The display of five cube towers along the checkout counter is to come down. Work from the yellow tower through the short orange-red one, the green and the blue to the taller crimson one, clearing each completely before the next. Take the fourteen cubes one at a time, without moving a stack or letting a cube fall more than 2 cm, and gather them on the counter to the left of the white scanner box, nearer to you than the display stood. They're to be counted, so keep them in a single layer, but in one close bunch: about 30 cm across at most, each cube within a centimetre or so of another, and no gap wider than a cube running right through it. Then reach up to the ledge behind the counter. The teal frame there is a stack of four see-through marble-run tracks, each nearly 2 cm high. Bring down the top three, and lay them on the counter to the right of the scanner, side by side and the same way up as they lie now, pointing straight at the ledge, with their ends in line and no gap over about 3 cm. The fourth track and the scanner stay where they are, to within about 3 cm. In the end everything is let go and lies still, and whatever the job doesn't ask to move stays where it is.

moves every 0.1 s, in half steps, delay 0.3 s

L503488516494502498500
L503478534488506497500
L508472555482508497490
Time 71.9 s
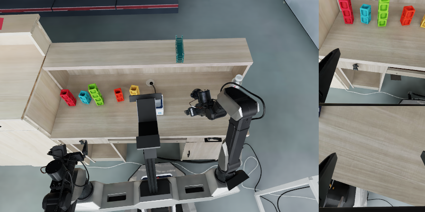C561 R546745383477582552595506531106 L402710323489530595599496513106

L515474565480510496490
L509478569480506498494
L507484571482504501493
L516490573484508501494
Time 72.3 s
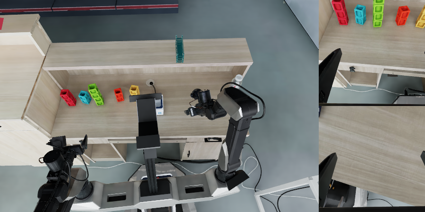C561 R546745383477582552595506531106 L404705331495536593600495507100

L540494575484518497500
L518500548488506499500
L517502545490504499494
L522504558490506499494
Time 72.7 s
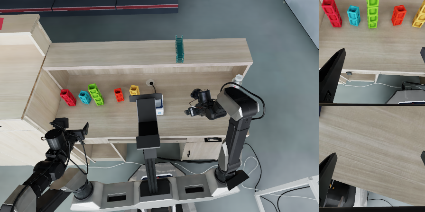C561 R546745383477582552595506531106 L406701344499546589600495504092

L526508572488508501500
L517508545490504501500
L521512544490504501500
L528514554490506501500
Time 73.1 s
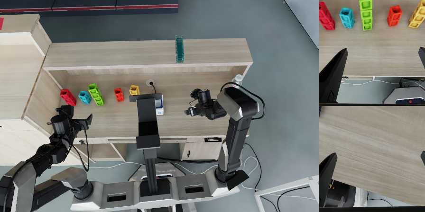C561 R546745383477582552595506531106 L410701355502552586600495501087

L535520569488506501500
L521514544492504501500
L523516542494504502492
L530520550492506501492
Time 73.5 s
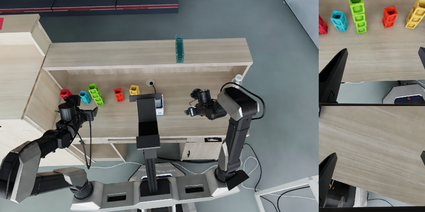C561 R546745383477582552595506531106 L414702365505557582600495497087

L539530563490506501495
L525522540492504501500
L527526536492504501500
L535526545492506501500
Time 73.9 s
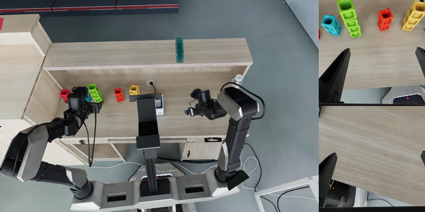C561 R546745383477582552595506531106 L420704375507560579600496494079

L544536556490506503500
L527528534494504504500
L530530530494504502493
L537534539492504501493
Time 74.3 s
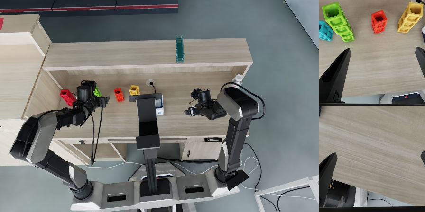C561 R546745383477582552595506531106 L426708384509564576600496491079

L546544548490506503495
L530534528494504504500
L530534526494504502500
L540536533494504502500
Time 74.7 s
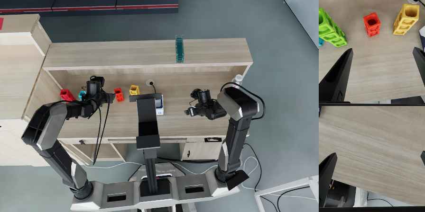C561 R546745383477582552595506531106 L433713392511567573599497488073

L549548542492506503500
L532538523492504503500
L532538523494504504493
L540540527494504504493
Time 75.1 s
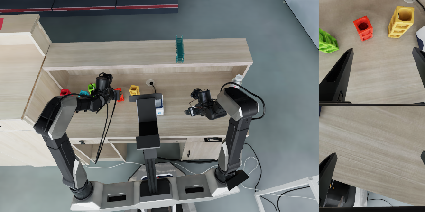C561 R546745383477582552595506531106 L441720399513570570599497485072

L546548530494506504500
L533542517494504504500
L525534512494502502500
L523528512496502502500
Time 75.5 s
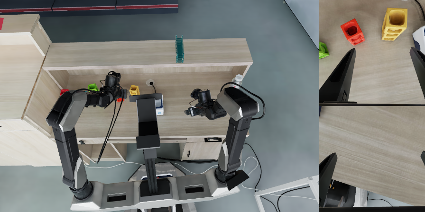C561 R546745383477582552595506531106 L448727404513573567598498482065

L521524512498502502500
L518526505496502504500
L514522505
L512518505498502502500
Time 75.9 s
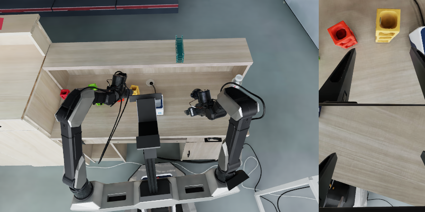C561 R546745383477582552595506531106 L453731407514574566598499481065

L510518503
L510518503496502502500
L512518503
L510516503
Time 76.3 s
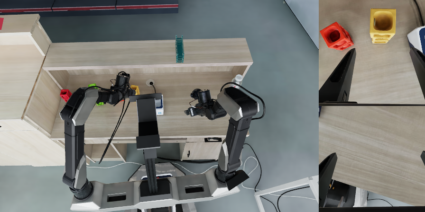C561 R546745383477582552595506531106 L455734408514575565598500480065

L504512500
L500508500
L498506498
L498506498
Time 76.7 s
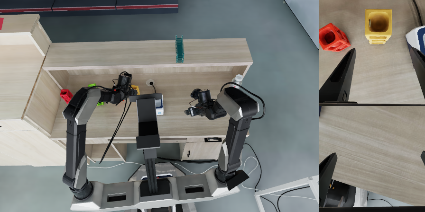C561 R546745383477582552595506531106 L457736409514576564598500479065

L498508498
L498506498
L498506498
L498504498
hold
L499514510
L500526522500502500500
L503542534500506500500
L503544540
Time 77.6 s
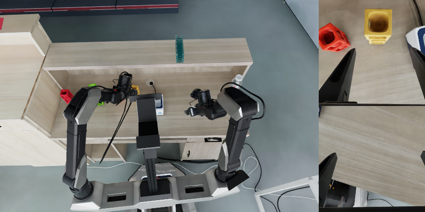C561 R546745383477582552595506531106 L457737409514576563598500479065

L501540536
L502524524500502500500
L502516520
L504514520
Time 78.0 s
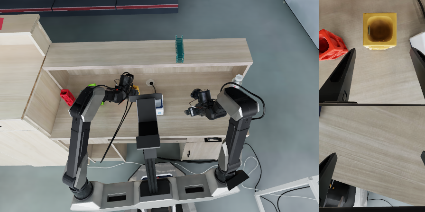C561 R546745383477582552595506531106 L458744414515577563597500477065

L502512520
L503516514
L501514512
L503510512
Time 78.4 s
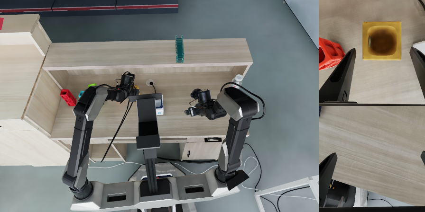C561 R546745383477582552595506531106 L459748418515576563597500477065

L501510510
L503510510
L501506508
L502502506500502500465
